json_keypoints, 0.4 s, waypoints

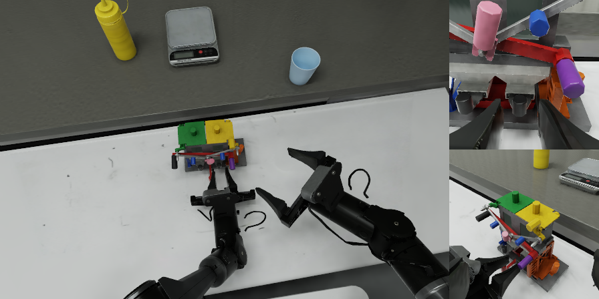R 326 -131 233, 69 62 -36, 67 -75 -1, 98. L 394 -21 61, 97 -4 -25, -4 -100 0, 26. Camera 161 1 794, 38 -5 -92, -14 -99 0
{"right": {"points": [242.9, -206.0, 276.4, 286.7, -87.2, 233.3, 365.5, -175.3, 232.6]}, "left": {"points": [277.9, -16.9, 91.1, 393.1, -44.4, 61.2, 394.9, 1.5, 61.1]}}

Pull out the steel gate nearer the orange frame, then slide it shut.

{"right": {"points": [242.9, -206.1, 276.3, 286.7, -87.2, 233.2, 365.7, -175.6, 232.4]}, "left": {"points": [299.7, -16.1, 85.1, 414.6, -43.5, 53.6, 416.3, 2.4, 53.7]}}
